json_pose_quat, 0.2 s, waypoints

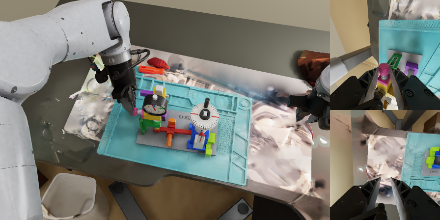R 442 -275 169, 2 -1 -100, 0 100 -1, 22. L 417 179 143, -46 -27 -85, 88 -1 -47, 23. Camera 83 40 790, 47 7 -88, 16 -99 0
{"right": {"position": [0.442, -0.275, 0.169], "rotation": [0.008, 0.002, 1.000, -0.003], "gripper": 0.022}, "left": {"position": [0.417, 0.179, 0.143], "rotation": [0.078, -0.659, -0.700, 0.264], "gripper": 0.023}}

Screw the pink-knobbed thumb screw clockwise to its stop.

{"right": {"gripper": 0.023}, "left": {"position": [0.418, 0.180, 0.142], "rotation": [0.078, -0.660, -0.701, 0.259], "gripper": 0.000}}
